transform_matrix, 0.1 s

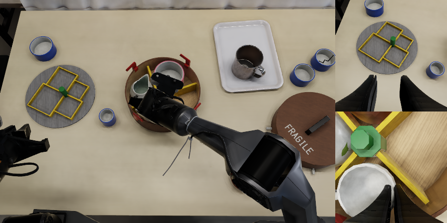R 315 24 70, 28 -1 -96, -33 -94 -8, 5. L 198 321 245, 73 10 -68, 13 -99 -1, 27. Camera 8 -16 849, 37 3 -93, 3 -100 -1
right matrix: 0.900 -0.329 0.285 0.315 -0.339 -0.941 -0.013 0.024 0.272 -0.085 -0.959 0.070; gripper: 0.005
left matrix: 0.673 0.129 0.729 0.198 0.081 -0.992 0.101 0.321 0.735 -0.009 -0.678 0.245; gripper: 0.027

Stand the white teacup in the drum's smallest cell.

right matrix: 0.904 -0.322 0.282 0.314 -0.333 -0.943 -0.008 0.023 0.269 -0.087 -0.959 0.065; gripper: 0.000
left matrix: 0.672 0.130 0.729 0.198 0.083 -0.991 0.101 0.321 0.736 -0.007 -0.677 0.244; gripper: 0.028
